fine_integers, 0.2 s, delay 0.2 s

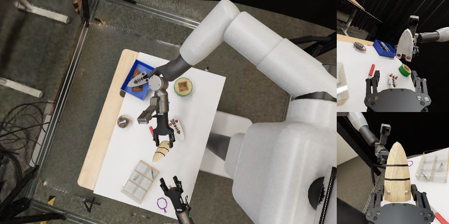R 324 36 209, -31 94 -17, 86 20 -47, 58. L 268 182 191, 60 -80 3, -65 -47 59, 70. Camera 325 -62 927, 2 -6 -100, -97 -25 -1
32442,3556,20939,-13612,-11417,-5531,5832,26845,18159,19140,16652,-2417,12313,6963

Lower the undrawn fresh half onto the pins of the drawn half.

33153,2319,18360,-13448,-14915,-4907,1738,24400,22141,15488,19391,-4483,11908,7006
